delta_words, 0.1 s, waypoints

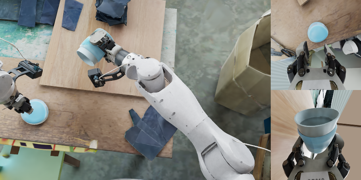R -128 838 468, -73 31 62, -21 -95 23, 87. L -355 847 247, 0 100 0, 86 0 -52, 52. Camera 930, 0 94 34, 100 0 0

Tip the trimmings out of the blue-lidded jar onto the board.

R left 10 up 7 away 6 tipaway 8 ccw 2 tipright 10 close 21 L right 0 tipaway 0 close 1
